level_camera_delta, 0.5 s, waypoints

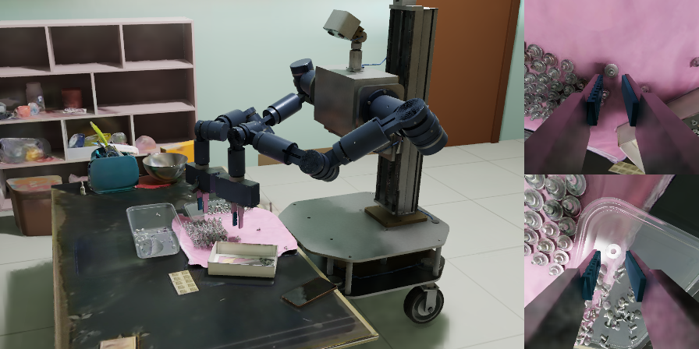R -222 817 1875, -2 100 -3, -65 1 76, 26. L -82 789 1679, 0 100 0, 77 0 -64, 19. Camera 848, 0 34 94, 100 0 0

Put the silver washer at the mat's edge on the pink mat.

R500500500500500500499 L601439366501499501499
